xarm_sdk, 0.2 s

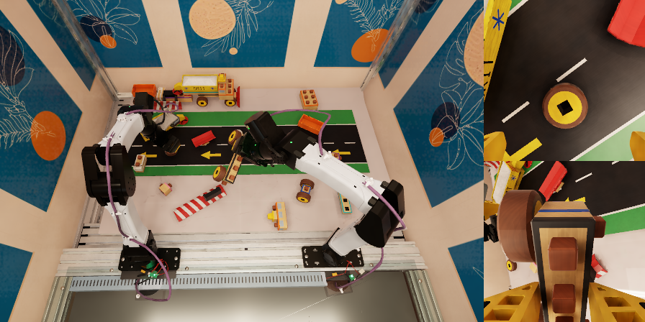R 281 -8 228, 43 49 -76, -16 -79 -60, 31. L 422 285 90, 26 -18 -95, -59 -81 -1, 85. Camera -166 -1 943, 50 -1 -87, -1 -100 0
right.set_servo_cartesian([281.4, -7.7, 227.8, -141.9, -14.9, -23.1])
right.set_gripper_position(284)
left.set_servo_cartesian([421.8, 285.0, 89.6, -179.1, -18.6, -36.6])
left.set_gripper_position(776)

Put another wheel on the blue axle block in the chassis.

right.set_servo_cartesian([281.4, -7.7, 227.8, -141.8, -14.9, -23.2])
right.set_gripper_position(0)
left.set_servo_cartesian([416.7, 289.8, 55.0, -180.6, -14.7, -36.7])
left.set_gripper_position(788)
